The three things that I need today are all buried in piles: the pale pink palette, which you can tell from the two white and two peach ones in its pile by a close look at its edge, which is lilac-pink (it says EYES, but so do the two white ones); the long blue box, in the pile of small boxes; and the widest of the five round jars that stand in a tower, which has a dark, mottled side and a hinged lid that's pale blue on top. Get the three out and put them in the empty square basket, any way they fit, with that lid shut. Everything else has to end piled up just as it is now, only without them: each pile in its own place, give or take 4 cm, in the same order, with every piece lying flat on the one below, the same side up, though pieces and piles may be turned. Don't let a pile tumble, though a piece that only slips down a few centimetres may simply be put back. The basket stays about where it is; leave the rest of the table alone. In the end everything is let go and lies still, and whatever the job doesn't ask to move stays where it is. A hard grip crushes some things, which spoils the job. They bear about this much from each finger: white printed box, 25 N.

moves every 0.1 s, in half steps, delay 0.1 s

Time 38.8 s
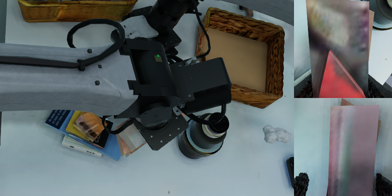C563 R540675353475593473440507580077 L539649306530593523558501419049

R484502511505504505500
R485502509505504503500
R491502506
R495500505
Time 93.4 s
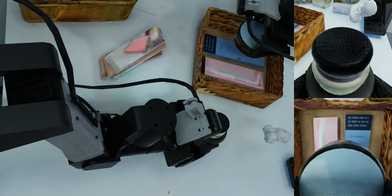C563 R600652357477597500518504598077 L570660307594525523524501403061

R500532502 L500526500
R500552502 L500530500
R500572500 L500530500
R498562502 L500518500
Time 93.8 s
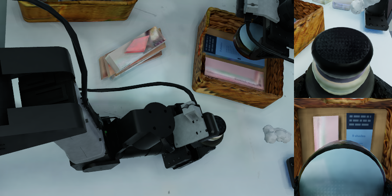C563 R600656356477597499518505598077 L570666307594526523524501403061

R497560507 L500510500
R494554511 L500504500
R495552509 L500504500
R497550505 L498508500
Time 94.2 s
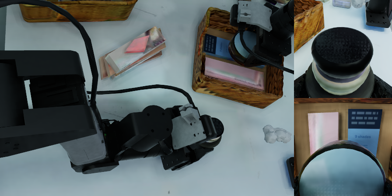C563 R600662356477597499518505598077 L571667307594525523524501403061

R497546505 L498508500
R497542505 L498506498
R499538504 L498506500
R498538502 L496506499
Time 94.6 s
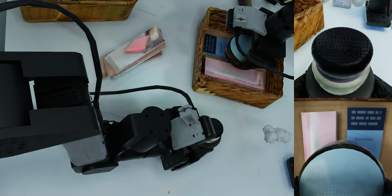C563 R600666357477597500518505598077 L571668307594524523524501403061

R500538500 L496506499
R500536498 L496506499
R502534500 L496506499
R500532500 L496506499
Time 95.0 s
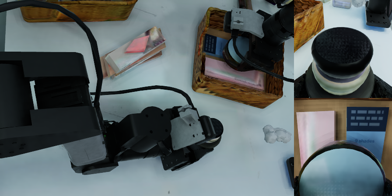C563 R600668357477597500518504598077 L571668307594524523524501403061

R502530500 L496506499
R502528498 L496506499
R501524496 L496506499
R501524496 L496506499
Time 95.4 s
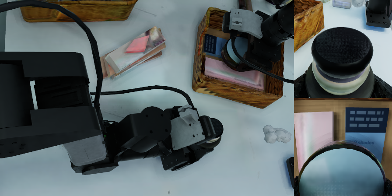C563 R600669357477597500518504598077 L571668307594524523524501403061

R503524495 L496506499
R503524495 L496506499
R504520497 L496506499
R500510500 L496506499
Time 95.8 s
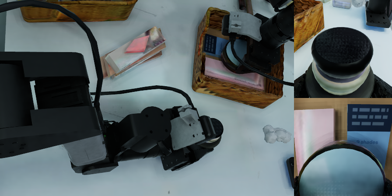C563 R600671356477597500518505598077 L571668307594524523524501403061

R498502502 L498506498
L498506500
L498506500
L498506500
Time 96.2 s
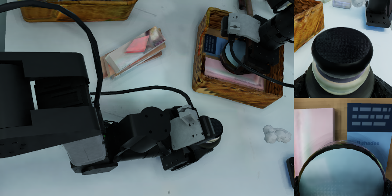C563 R600672357477597500518504598077 L571668307594524523524501403061

L498506498
R500500500500502500517 L498506500500500502532
R500500500500502500517 L498506500500500502532
R500500500500500500511 L498504500500500502518
hold
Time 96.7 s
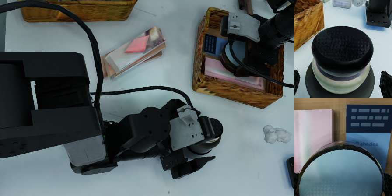C563 R600672357476597501518504598093 L571668307594524523524502403092

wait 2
R502490498 L493494497
R502482498 L487486496
R502454498 L468460493
R500428500 L458428489
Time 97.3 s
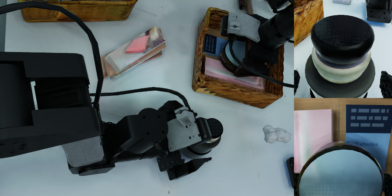C563 R600672357477597501518504598093 L569670307594527523524502403092

R506390497501500506500 L444396483
R513362496504500513500 L440384480
R528362485505500519500 L426404458
R537374478502500522500 L418428437
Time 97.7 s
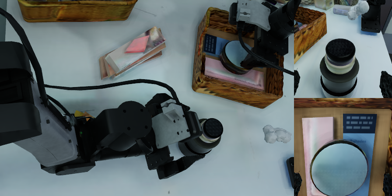C563 R600659358472596503519503598093 L560655304595522523523502403092

R534400472499498518500 L418450425495500509500
R526416473499496516500 L424460426496498511500
R514434477498494513500 L434474446494494511500
R509444482500494510500 L440486459494490511500
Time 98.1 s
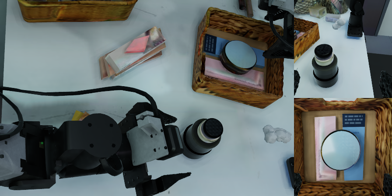C563 R605647356464593504520503598093 L548643292596520519519503402092

R506454487501496508500 L454500477496490513500
R505462491503496506500 L463508486496490513500
R503464493503498506500 L477510498496490511500
R501466496505498503500 L484508499495492509500
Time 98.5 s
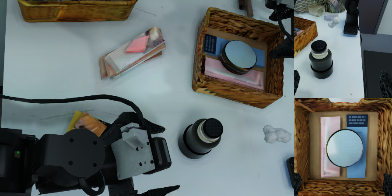C563 R606645355462592502519506598093 L543640287595522521520503402092

R502466498505498503500 L488506500497494505500
R502466498505498503500 L490500500496494503500
R502472498 L490496500
R502484498 L491494497
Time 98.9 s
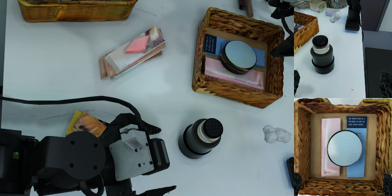C563 R606642355461592503518504598093 L542642287594525522522503402092

R501496496 L494494499
L496496501
hold
hold
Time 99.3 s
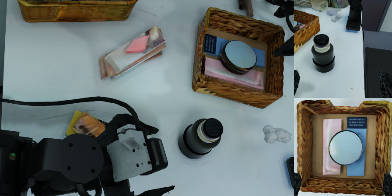C563 R606641354460592503518504598093 L541641287594526524524502403092

hold
L502496498
L502496498
L502496500
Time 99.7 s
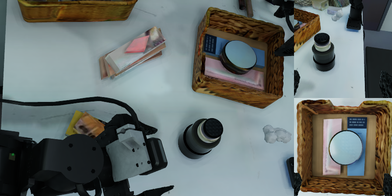C563 R606641354460592503518504598093 L541641287594526524524502403092

L502496500
L502496500
L502496500
L502496500
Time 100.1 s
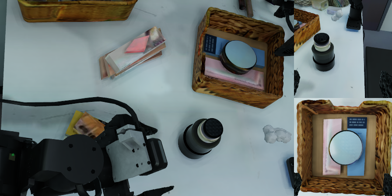C563 R606641354460592503518504598093 L541641287594526524524502403092

L502496500
L502496500
L502496500
L502496500
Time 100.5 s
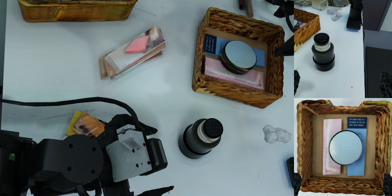C563 R606641354460592503518504598093 L541641287594526524524502403092

L502496500
L502496500
L502496500
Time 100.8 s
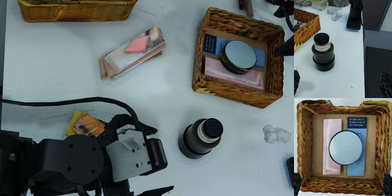C563 R606641354460592503518504598093 L541641287594526524524502403092

L502496500
L502496500
done
